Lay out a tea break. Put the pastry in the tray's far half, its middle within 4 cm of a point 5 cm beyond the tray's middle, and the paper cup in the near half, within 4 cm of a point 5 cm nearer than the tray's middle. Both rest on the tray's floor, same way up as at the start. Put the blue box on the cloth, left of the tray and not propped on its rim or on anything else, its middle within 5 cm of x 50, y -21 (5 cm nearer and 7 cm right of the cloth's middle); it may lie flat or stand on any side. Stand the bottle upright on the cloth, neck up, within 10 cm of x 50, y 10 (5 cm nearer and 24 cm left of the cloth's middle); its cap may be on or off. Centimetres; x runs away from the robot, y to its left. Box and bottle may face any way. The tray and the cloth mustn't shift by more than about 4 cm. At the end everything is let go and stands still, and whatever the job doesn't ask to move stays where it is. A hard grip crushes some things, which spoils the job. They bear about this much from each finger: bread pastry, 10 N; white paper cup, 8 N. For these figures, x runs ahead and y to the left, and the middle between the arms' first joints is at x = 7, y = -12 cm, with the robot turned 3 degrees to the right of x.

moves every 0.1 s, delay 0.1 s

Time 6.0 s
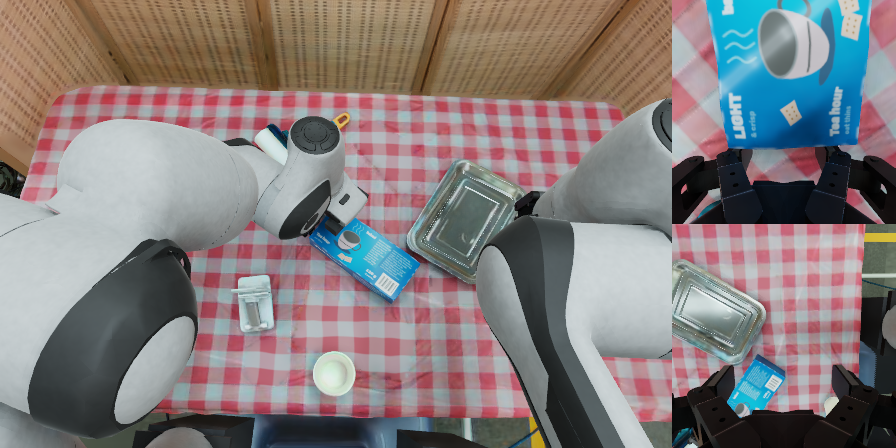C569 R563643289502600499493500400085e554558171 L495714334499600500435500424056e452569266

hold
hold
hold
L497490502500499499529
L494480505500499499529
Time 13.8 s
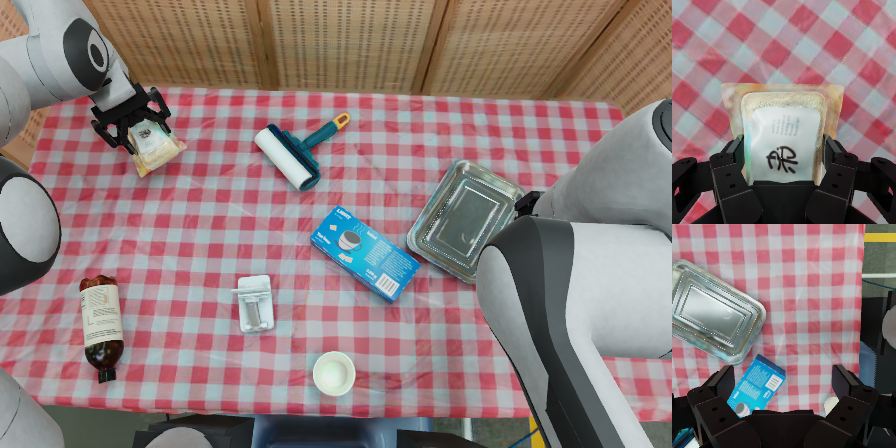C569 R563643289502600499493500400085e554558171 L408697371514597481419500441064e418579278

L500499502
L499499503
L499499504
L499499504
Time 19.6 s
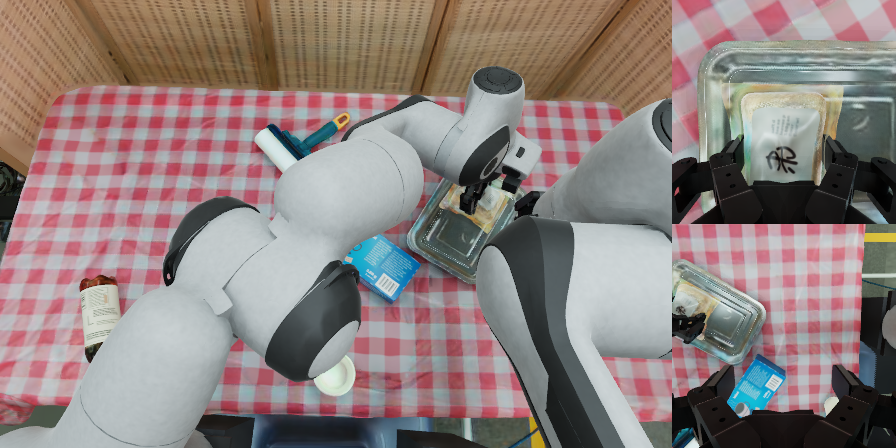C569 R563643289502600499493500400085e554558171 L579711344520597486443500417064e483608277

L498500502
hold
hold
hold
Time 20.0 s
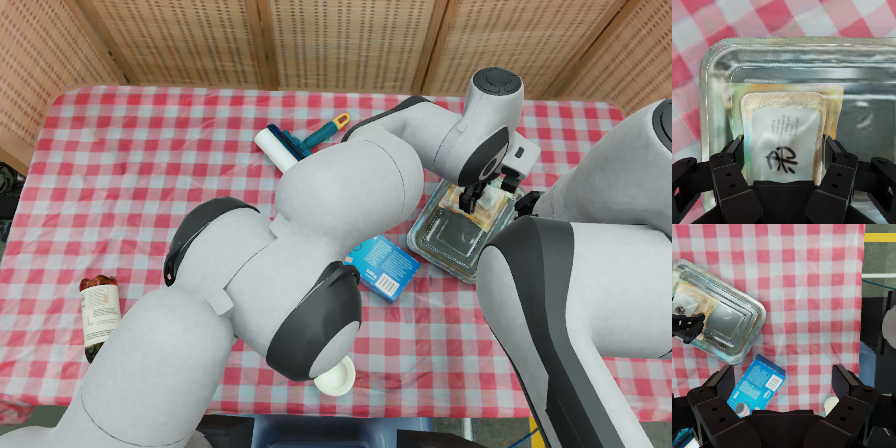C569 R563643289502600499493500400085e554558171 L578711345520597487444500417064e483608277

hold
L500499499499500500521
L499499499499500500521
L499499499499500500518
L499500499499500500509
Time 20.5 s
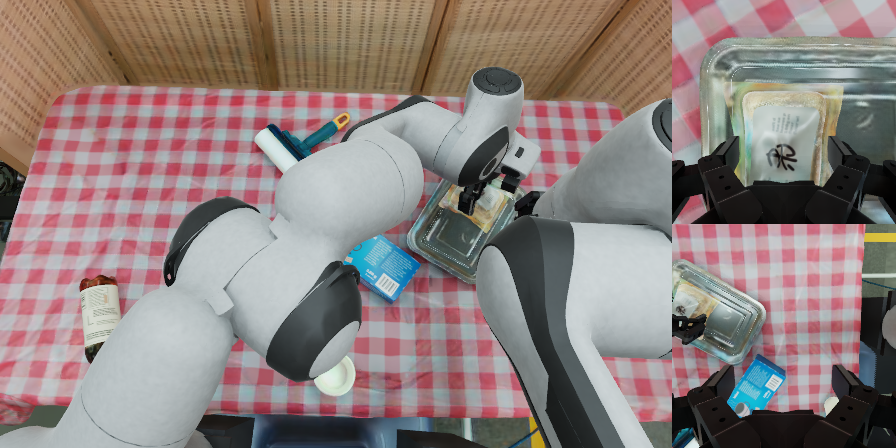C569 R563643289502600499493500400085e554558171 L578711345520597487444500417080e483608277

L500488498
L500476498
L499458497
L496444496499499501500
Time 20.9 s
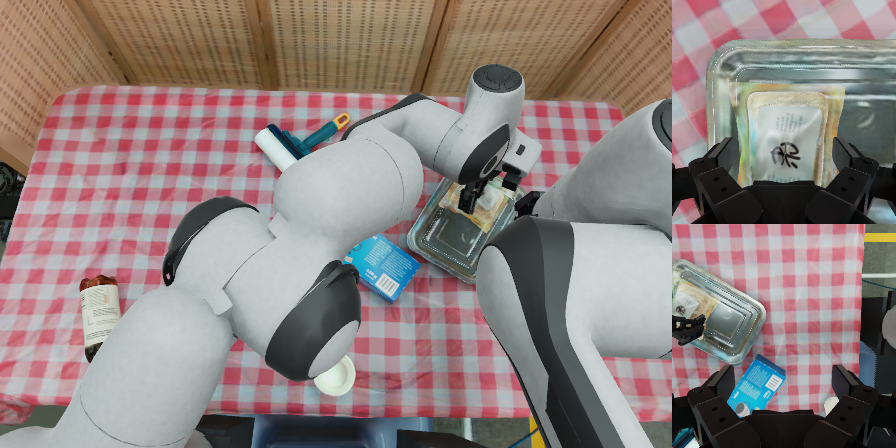C569 R563643289502600499493500400085e554558171 L579709346521597487444501417085e482607277

L481443493497493501500
L467449490495488501500
L446468485492481501500
L429484480490476501500
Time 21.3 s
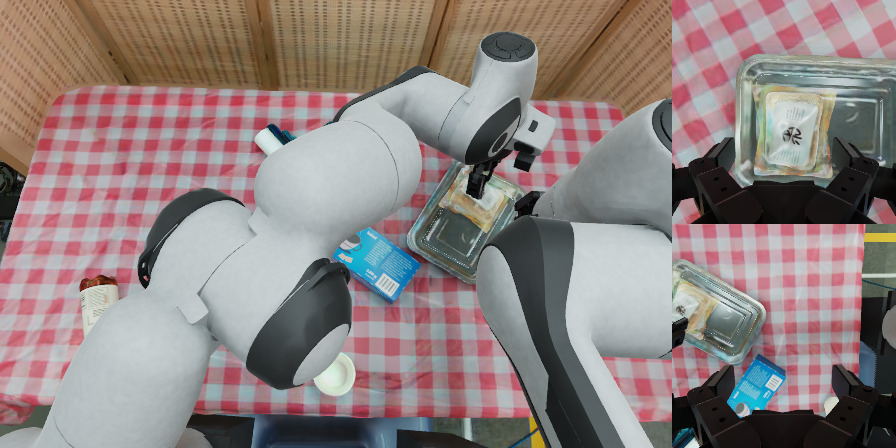C569 R563643289502600499493500400085e554558171 L577694348522597489450502414085e479598276

L416494476490470500500
L408498472490467500500
L402497465490465500500
L399495460490464501500
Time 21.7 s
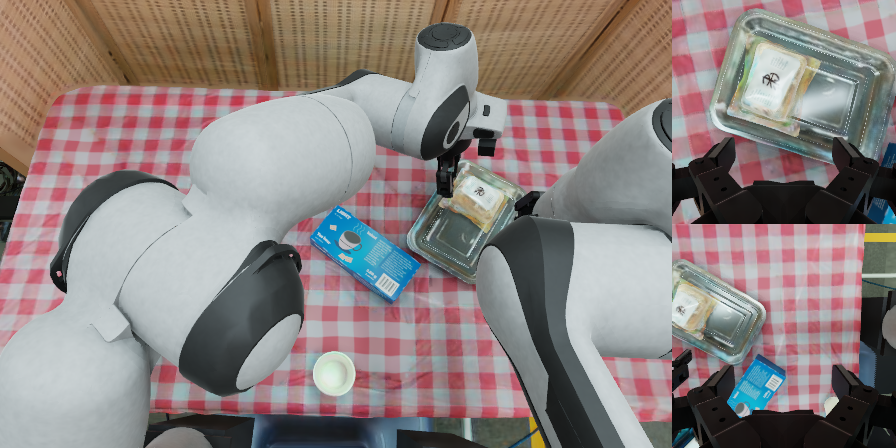C569 R563643289502600499493500400085e554558171 L557692347527595486475493403085e468584273

L398493455491465501500
L399492451492466501500
R491506496500503499500 L401492448493467501500
R481512492499506498500 L403493447493467501500
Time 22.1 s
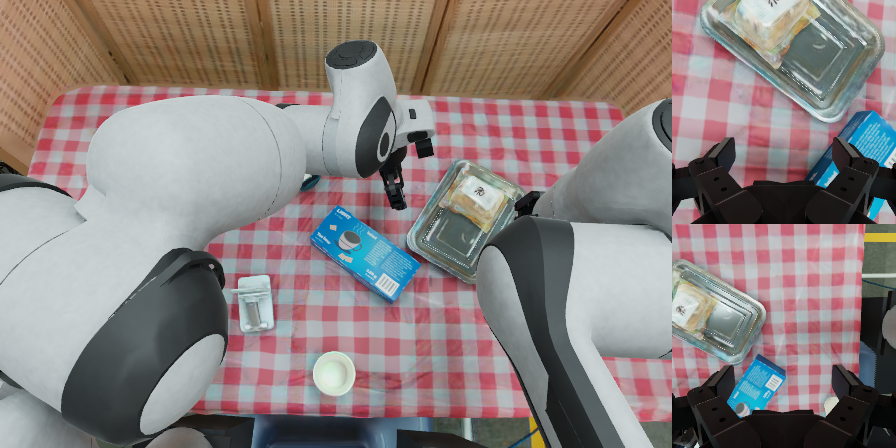C569 R563643289502600499492500400085e553558171 L530692340531594486508483402085e456570266

R463523485499512497500 L404493447494467501500
R448532479498516496500 L404493449494467501500
R435540474499519495500 L405493450494467501500
R430544472499522494500 L406492451494467501500
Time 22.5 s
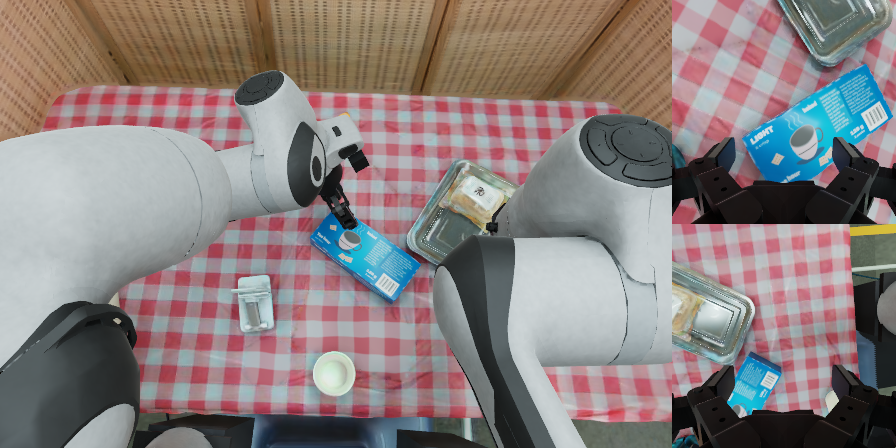C569 R551650284506600495480496402085e552558170 L500692329535593489541474413085e445559252

R428546471500523494500 L408492451494467500500
R429547471500524494500 L410492451494467500500
R429548472499524494500 L411493451494468500500
R428549473498525494500 L413493451494468499500
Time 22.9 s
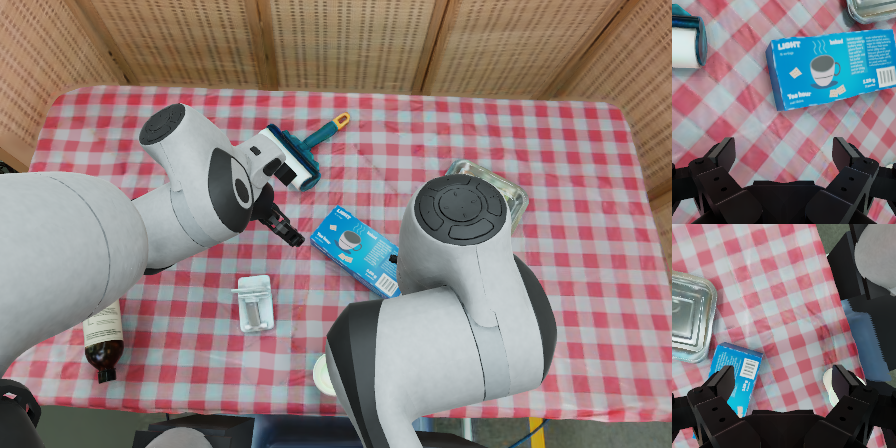C569 R532661276511599492461497408085e549558171 L477691320537593493563470429085e439553241

R428549475498524495500 L415493451494468499500
R428548476497524496500 L418493449493468498500
R433542479497522497500 L421493447493469498500
R437537482496520498500 L422493446493471498500
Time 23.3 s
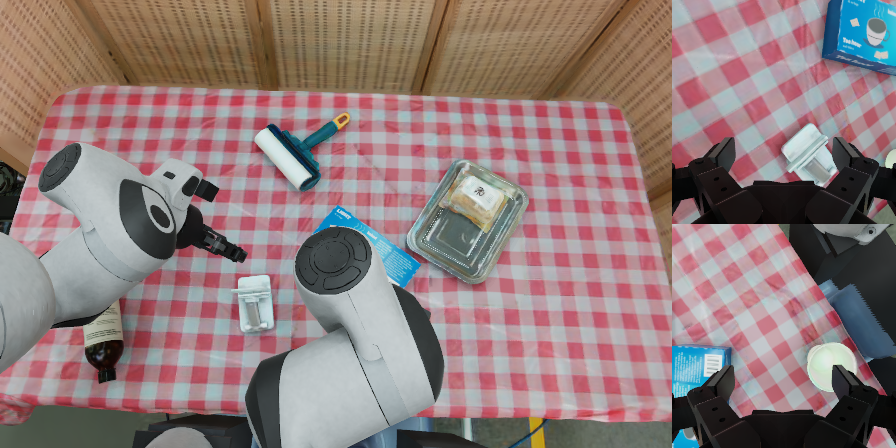C569 R512674268517598489441501419085e546556179 L449691311537593499582467454085e433550228

R447530486496516499500 L424493445493472498500
R456525490496514500500 L426493444494472497500
R470517496497510501500 L428494443494473497500
R481511500498507501500 L430494443494473497500
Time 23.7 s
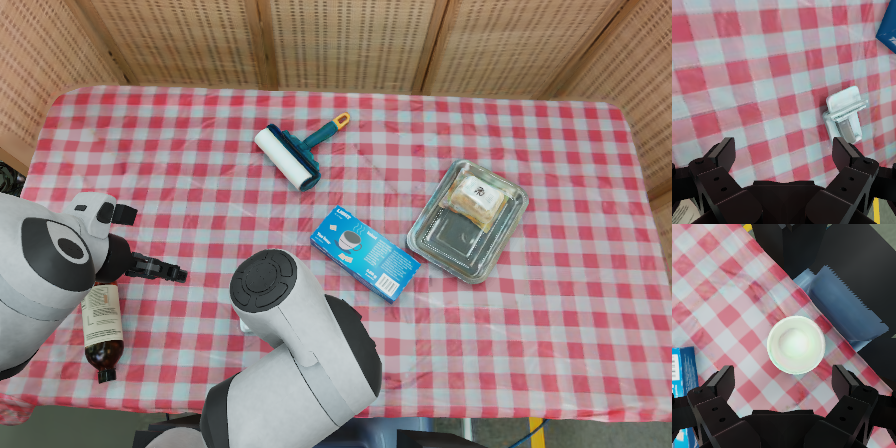C569 R499682263518597485430502428085e542553191 L423690298537593503591465481085e430550217

R489506503499504501500 L434495444494474497500
R493503503 L437496446494475497500
R495502503 L447497452495478498500
R495502503 L455497458496481498500
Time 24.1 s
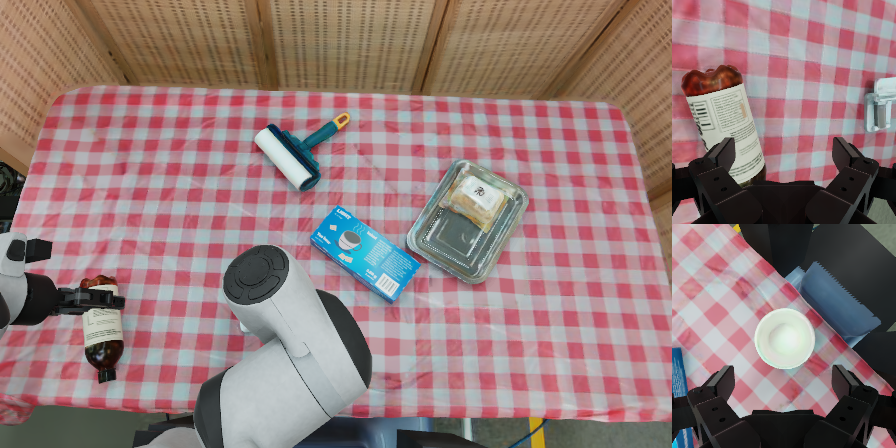C569 R496684263517597482428500431085e542552195 L399689284536593508593464506085e429550211

R496502502 L467497468496485497500
R497502502 L475497475497488497500
R499502501 L487497484498493497500
L496499490498496497500
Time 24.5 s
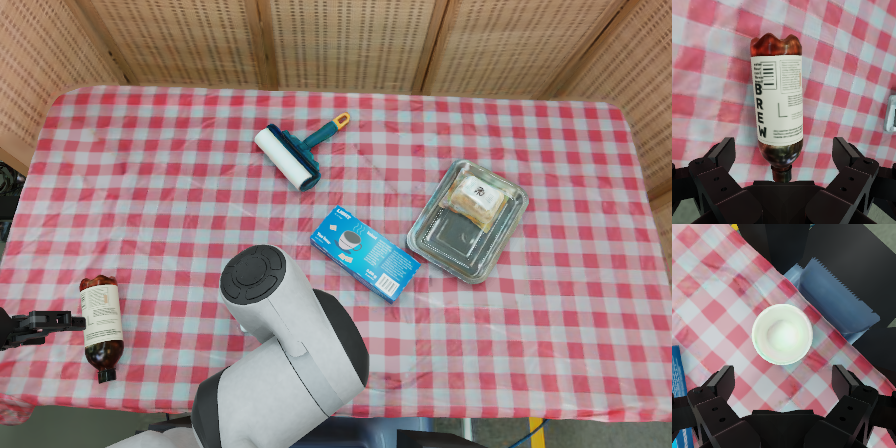C569 R495684263516597482427500432085e541552196 L387689275534593511591464521085e430550209

L502500494498498497500
L504501495498499497500
L504501495498499497500
L505501496498499497500
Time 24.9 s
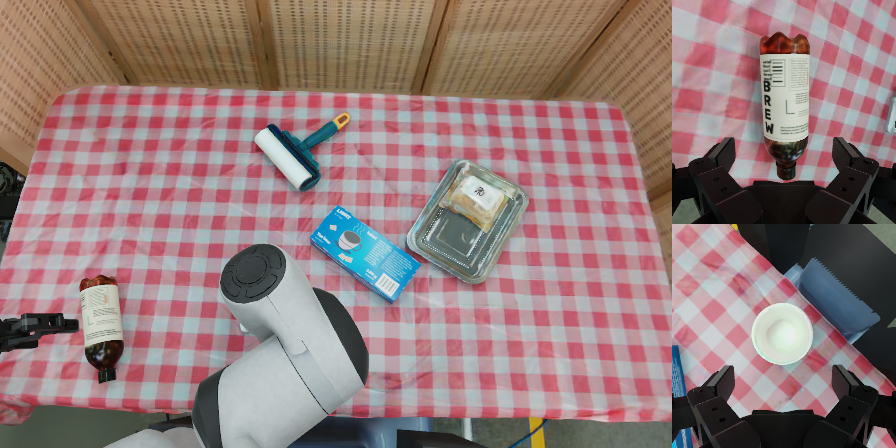C569 R495684263516597482427500432085e541552197 L385688274535593510590464523085e430550209

L503501496
L502501498
hold
hold
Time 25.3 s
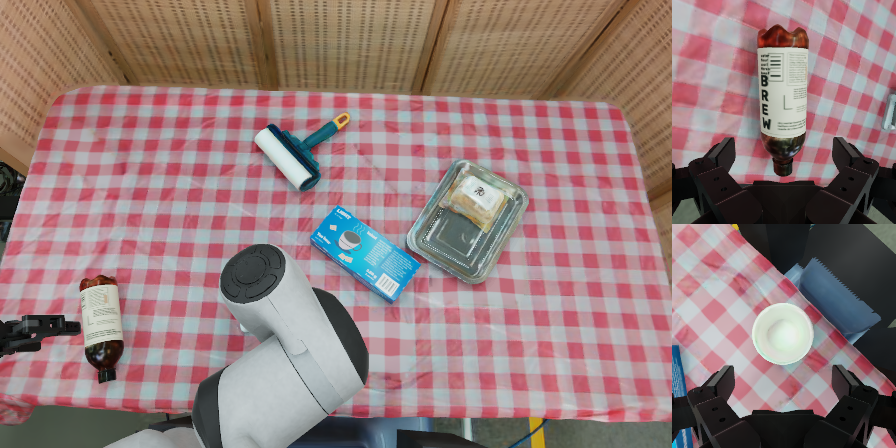C569 R495684263516597482427500432085e541552197 L386689273536593509589462524085e429550209

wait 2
R501510499
R502521499
R503533497
R504543495
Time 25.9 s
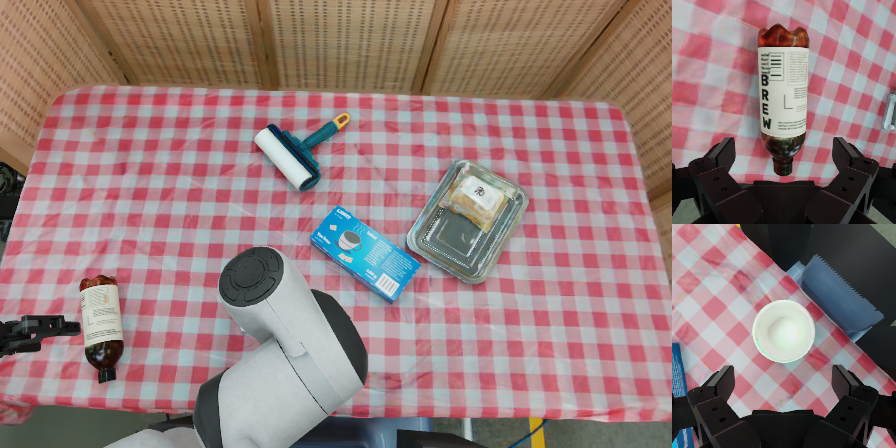C569 R495686264517597484427501431085e541552199 L386689273536593509589462524085e429550209

R507543491
R508540488497501501500
R509530487497501501500
R511522486
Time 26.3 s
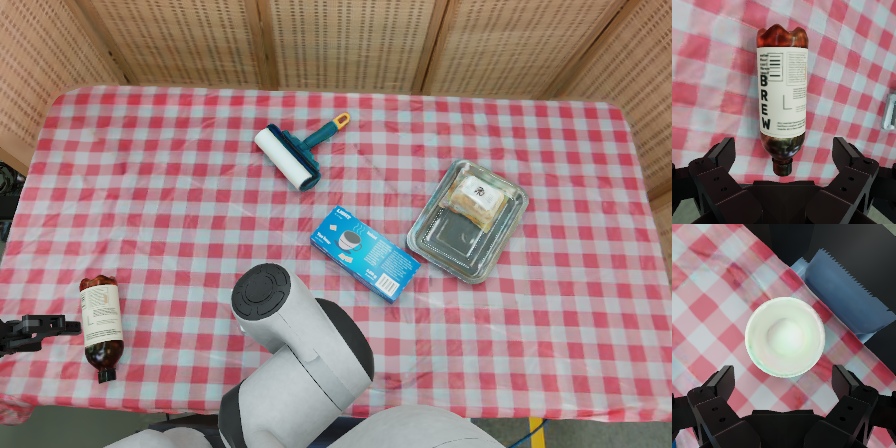C569 R496698262517597484427501431085e540551210 L386689273537593509589462524085e429550209

R512515487
R514512487
R514510487
R515509487
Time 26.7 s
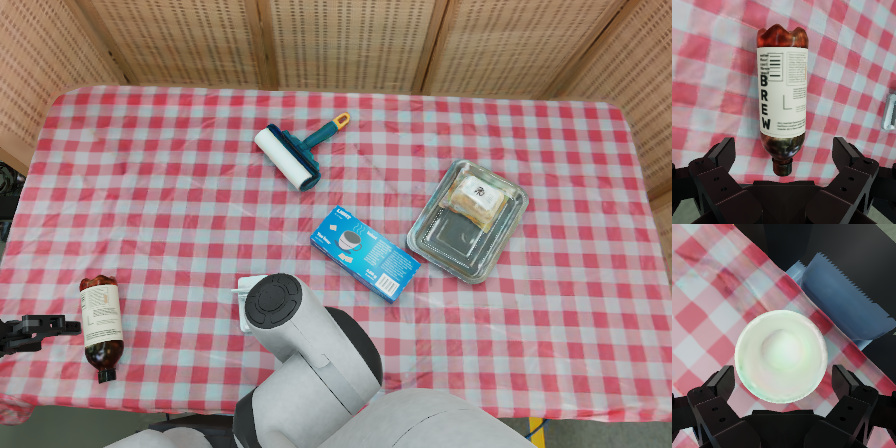C569 R499702259517597482427500431085e541552213 L386689273537593509589462524085e429550209

R512507489
R508504492
R505502494
R504501495
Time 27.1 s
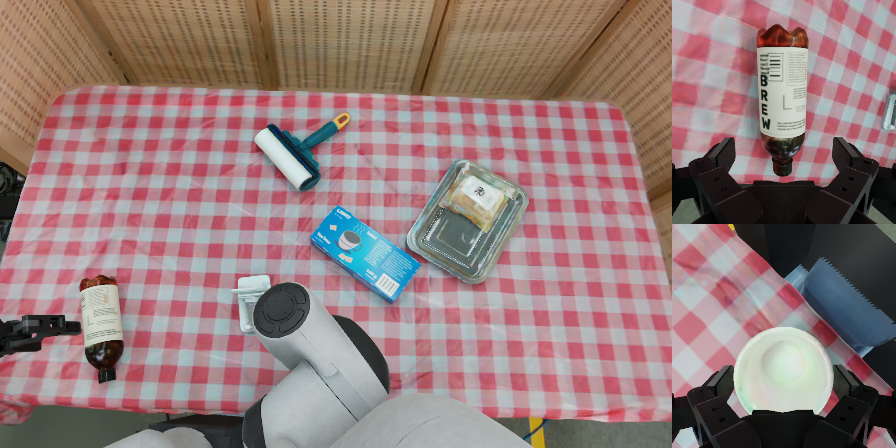C569 R501703257517597482427500431085e541552213 L386689273537593509589462524085e429550209

R503500495
R504500495
R504500496
R504500499
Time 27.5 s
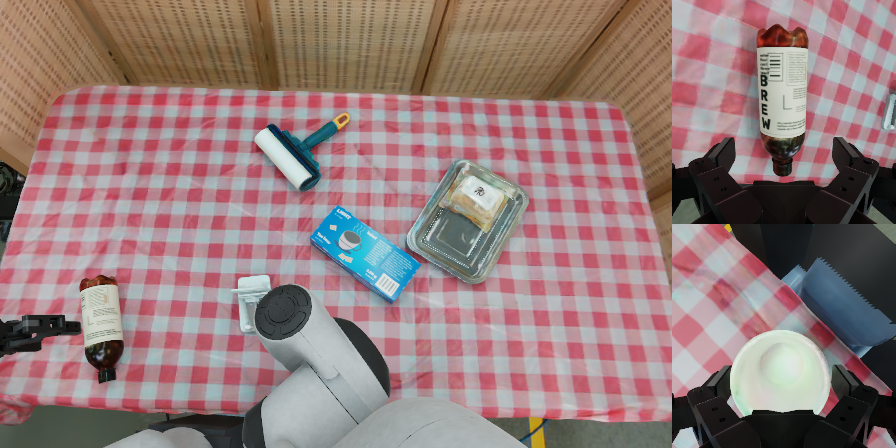C569 R501703256517597482427500432085e541552213 L386689273537593509589462524085e429550209

R503499500
hold
hold
hold
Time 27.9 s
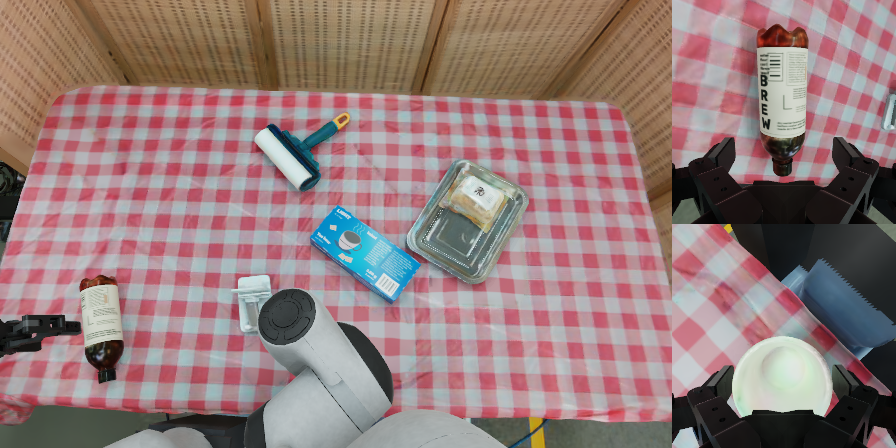C569 R502703256517597483427501432085e540551211 L386689273537593509589462524085e429550209

hold
hold
hold
R499500500499500500483
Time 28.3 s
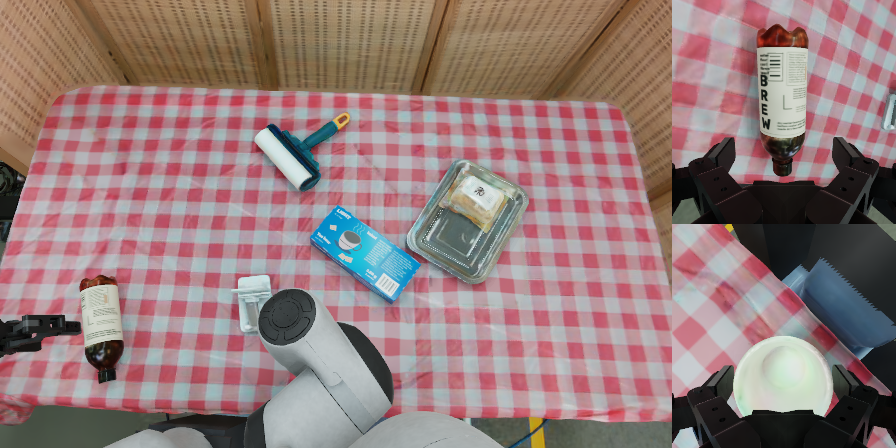C569 R502703256517597483427501431085e540551210 L386689273537593509589462524085e429550209

R499500500499500500483
R499500500499500500486
R499501500499500500495
R499487500
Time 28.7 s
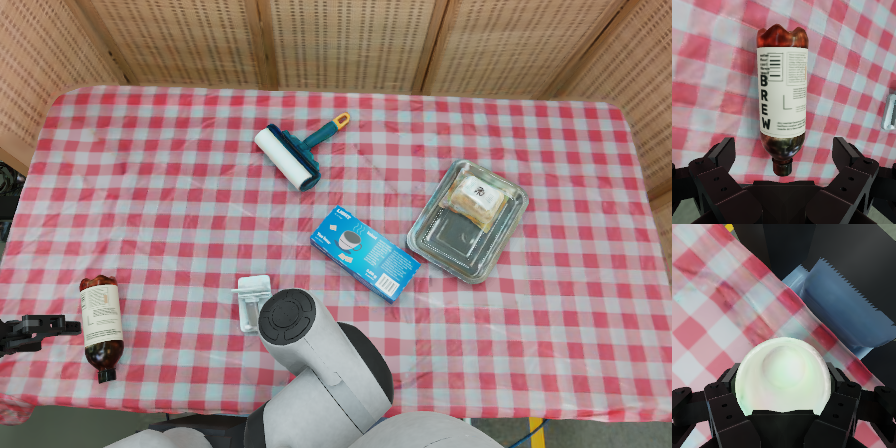C569 R502703256517597483427501431068e540551210 L386689273537593509589462524085e429550209

R499473500
R500457500
R500445502
R501454503503499498500
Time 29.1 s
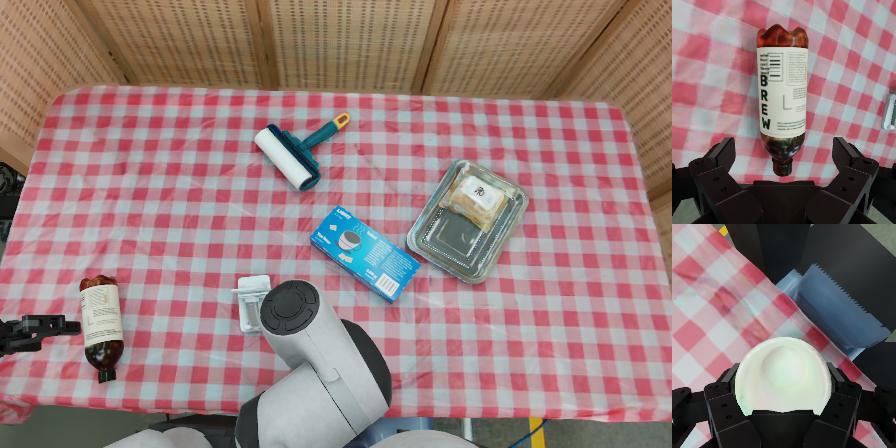C569 R501698256515597480427497432068e541551204 L386689273537593509589462524085e429550209

R502468502503499498500
R504483500
R504492498
R504497498
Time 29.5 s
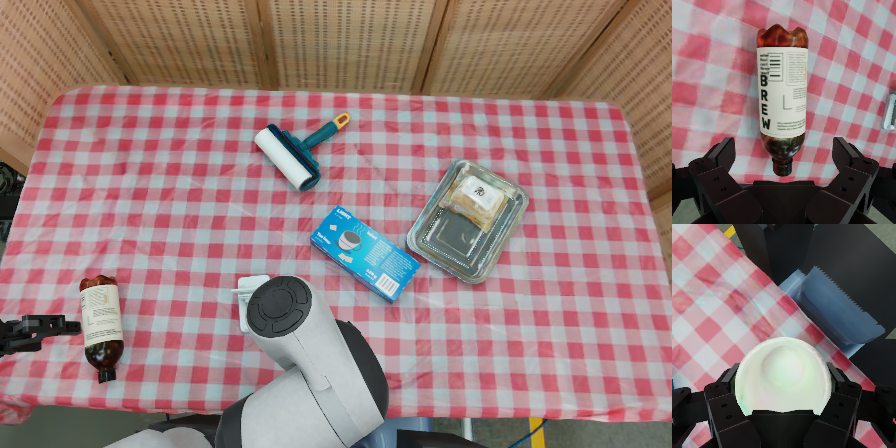C569 R501689257516597483428500431068e543553191 L386689273537593509589462524085e429550209

R504498497
R503498498
R502498499
R501498500
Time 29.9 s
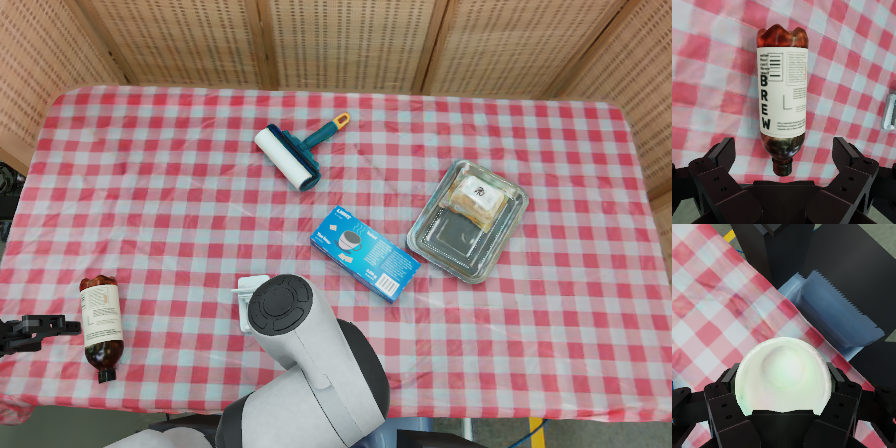C569 R502689256517597482427500431068e543553190 L386689273537593509589462524085e429550209

hold
hold
hold
hold
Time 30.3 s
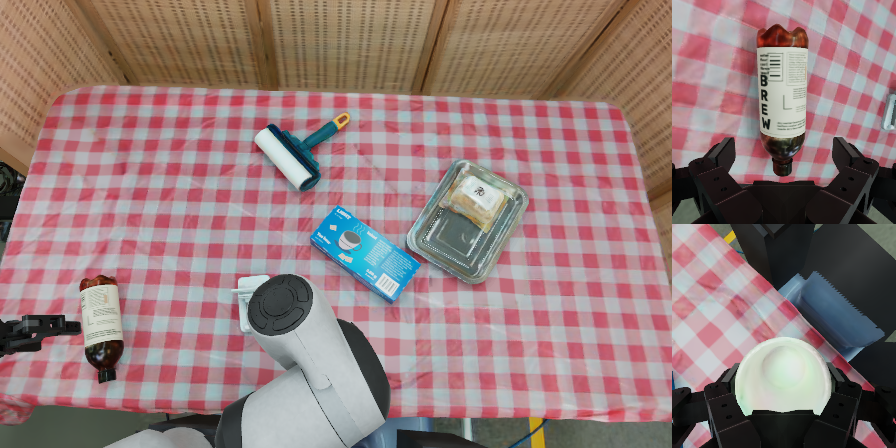C569 R502688256517597482427500431068e543553190 L386689273537593509589462524085e429550209

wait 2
R508497508500502500500
R517493517500504500500
R533487533500507500500
R546483545500510500500
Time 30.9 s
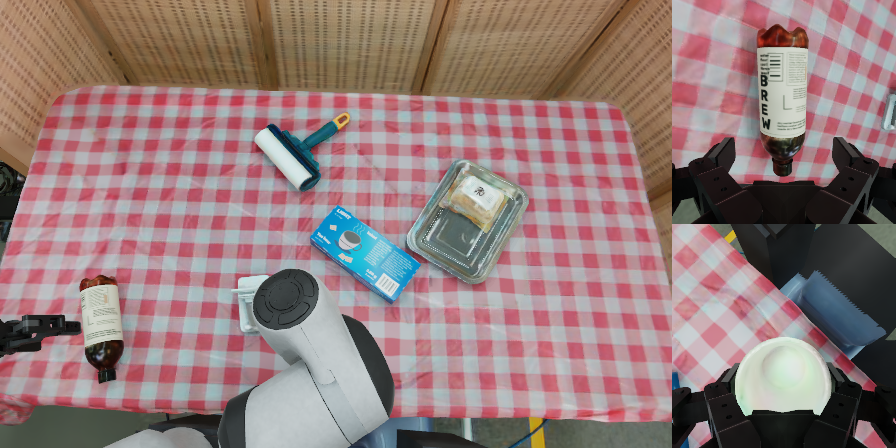C569 R504687258516597482425500433068e543553189 L386689273536593509589462524085e429550209

R558482556500512499500
R564483563500512499500
R566488566500513498500
R566493566499513498500
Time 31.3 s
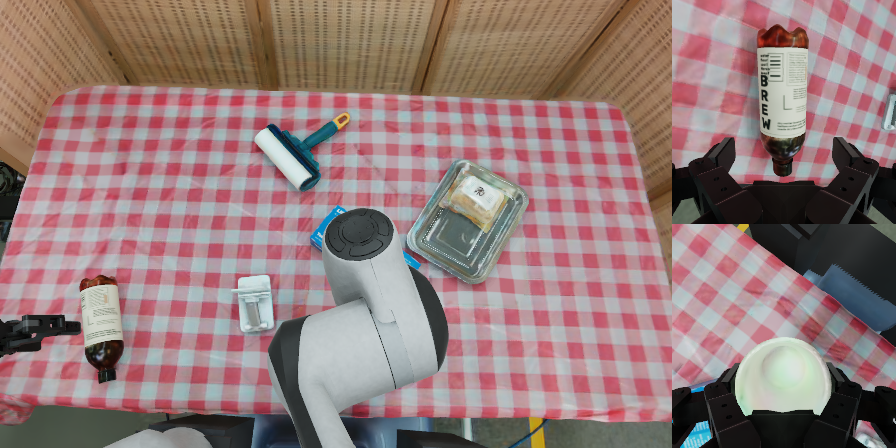C569 R520682273512597481417499444068e542552192 L386689273536593509589462524085e429550209

R564499566498513499500
R562504567497513499500
R561509569497514500500
R561512571498514500500
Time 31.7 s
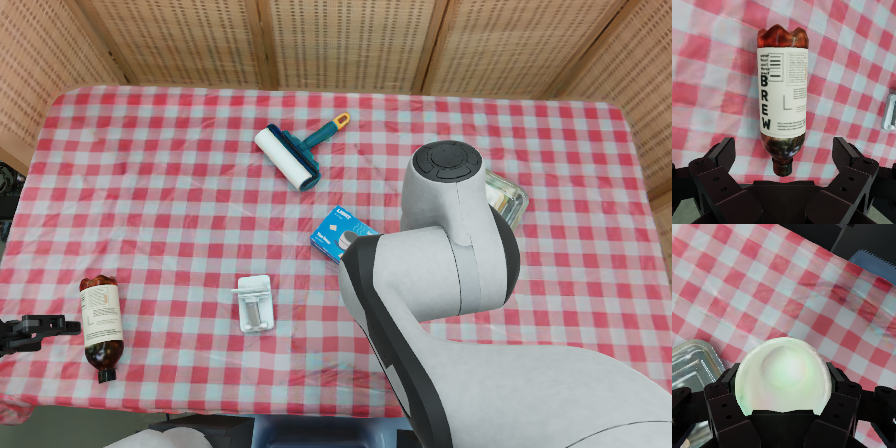C569 R542678291510597480410501456068e544551204 L386689273536593509589462524085e429550209

R558520571498514500500
R556526570498515499500
R547538563499513499500
R539547557499512499500
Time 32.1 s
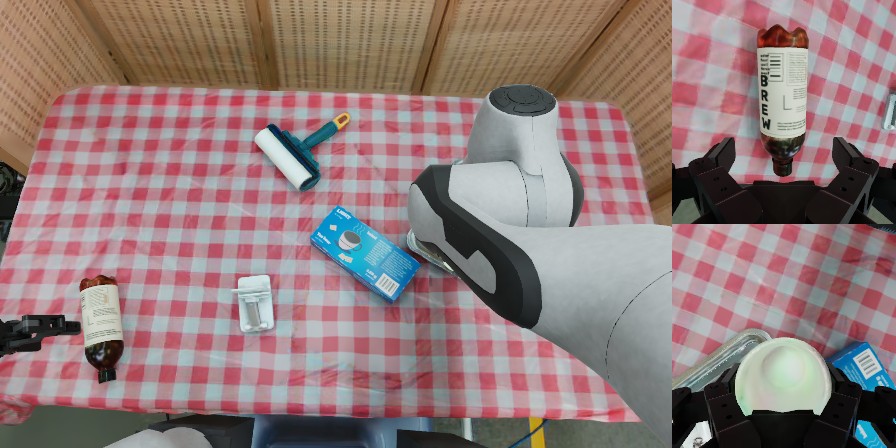C569 R561680308507597477405499469068e554552223 L386689273536593509589462524085e429550209

R524554543500508499500
R512558531500505499500
R503554521501503499500
R499548516
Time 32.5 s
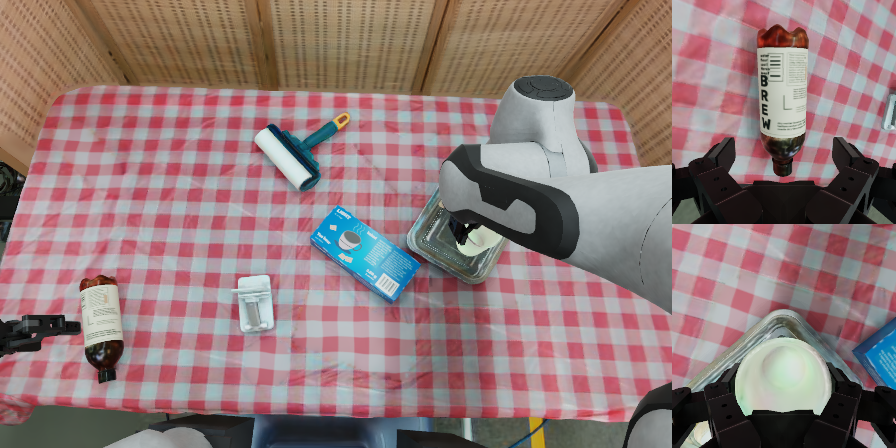C569 R570694317504597475403497476068e566557240 L386689273536593509589462524085e429550209

R499534514502501498500
R499521513502501497500
R499513513503501497500
R499508512503501497500
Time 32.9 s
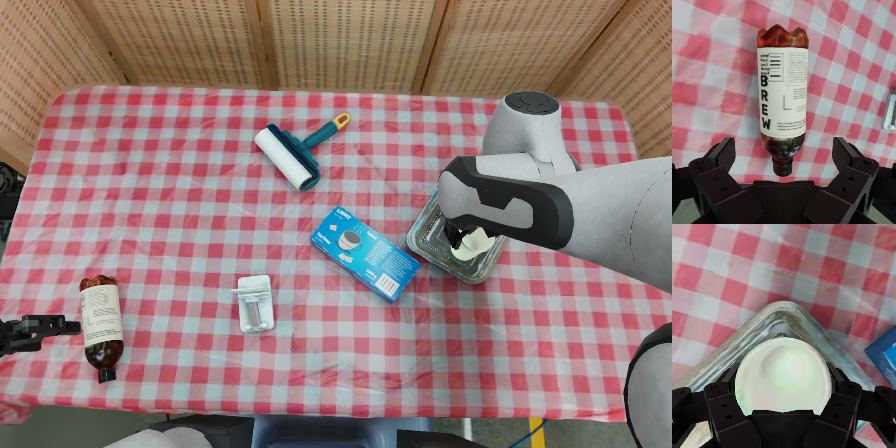C569 R570701318503596474403496477068e569560245 L386689273536593509589462524085e429550209

R500508511503500497500
R500508510503500497500
R499508508502501498500
R499507505
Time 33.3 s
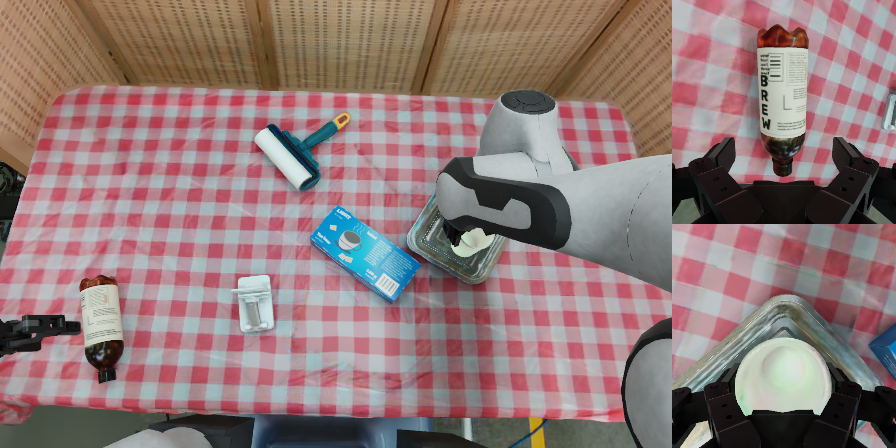C569 R570702320505597476403499477068e569561246 L386689273536593509589462524085e429550209

R500505503
R501502502
hold
hold
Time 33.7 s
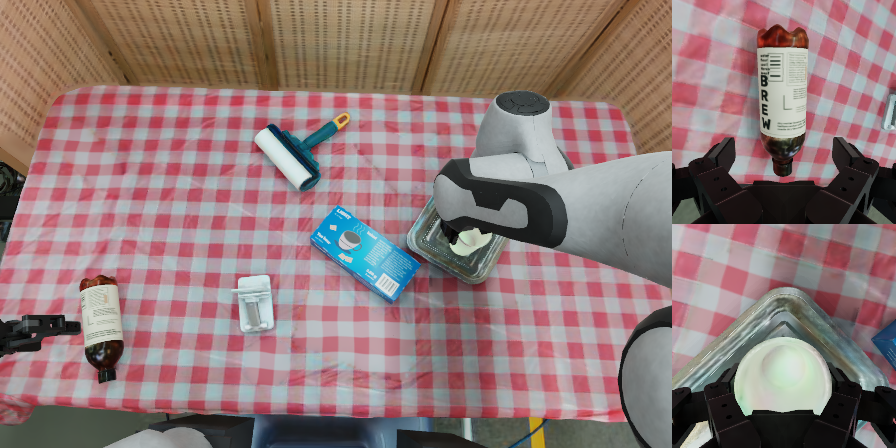C569 R570703321505597476403499478068e569562248 L386689273536593509589462524085e429550209

hold
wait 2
R500500499500499500517 L503511504
R500499499500499500517 L505521508
R500499499500500500514 L510535509
